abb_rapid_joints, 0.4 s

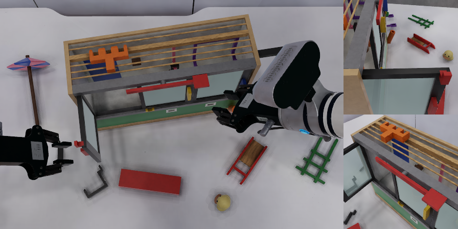R joints 78 48 -5 110 -61 0 -15, 368 -90 241, 34 56 -75, 81 -58 -7, 31. L joints -32 -54 -31 -82 32 -46 104, 299 201 177, 10 -66 -74, -99 -15 0, 26. Camera 156 4 868, 30 0 -96, -1 -100 0
T_ROB_R: MoveAbsJ [78.0,47.9,-5.2,109.5,-60.8,0.1,-14.7], vmax, fine, tool0;
T_ROB_R: g_MoveTo 30.9;
T_ROB_L: MoveAbsJ [-31.9,-53.5,-31.1,-81.6,32.3,-46.4,103.5], vmax, fine, tool0;
T_ROB_L: g_MoveTo 25.5;

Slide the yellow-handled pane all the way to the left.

T_ROB_R: MoveAbsJ [97.0,66.1,-29.9,116.6,-28.8,-34.0,-17.6], vmax, fine, tool0;
T_ROB_R: g_MoveTo 53.3;
T_ROB_L: MoveAbsJ [-31.9,-53.4,-31.1,-81.7,32.2,-46.4,103.5], vmax, fine, tool0;
T_ROB_L: g_MoveTo 25.7;
